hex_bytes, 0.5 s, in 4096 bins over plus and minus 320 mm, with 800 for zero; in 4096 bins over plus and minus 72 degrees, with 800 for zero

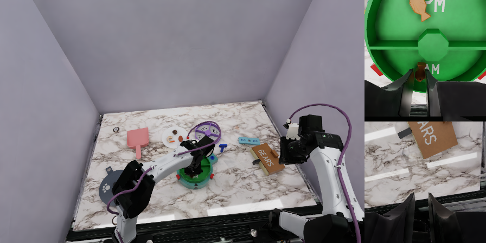R 414 678 360, 4 91 41, 100 0 -8, 20. L 29 802 366, -3 95 32, 100 2 5, 16. Camera 882, -2 76 65, 100 2 0

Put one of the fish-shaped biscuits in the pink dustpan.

800800800800800800CE0993701662800800800FFF
